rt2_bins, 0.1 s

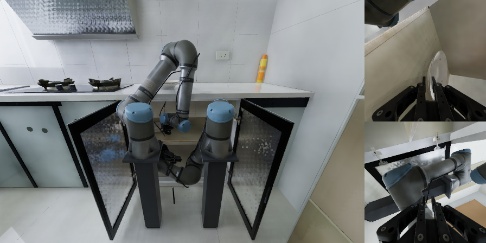R 151 14 -412, -41 -89 19, -19 29 94, 20. L 456 167 -346, 52 63 -58, 43 39 81, 19. Camera -559 -12 146, 93 0 -38, 0 -100 -1

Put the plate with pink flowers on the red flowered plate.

0 128 128 128 128 128 128 179 128 128 128 129 129 128 255
